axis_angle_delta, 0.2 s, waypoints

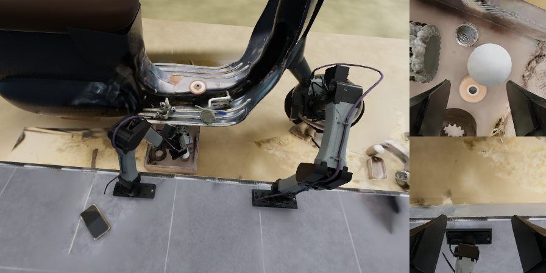R 267 -388 231, 45 -1 -89, -1 -100 1, 87. L 267 160 -165, 23 -53 -81, -94 -34 -4, 74. Camera -197 -7 866, 49 2 -87, 6 -100 1

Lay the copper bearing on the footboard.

right position: 0.0 0.0 0.0
left position: -0.9 3.8 -0.3; rotation: -0.79 -0.17 -0.60 9.9; gripper: 7.4
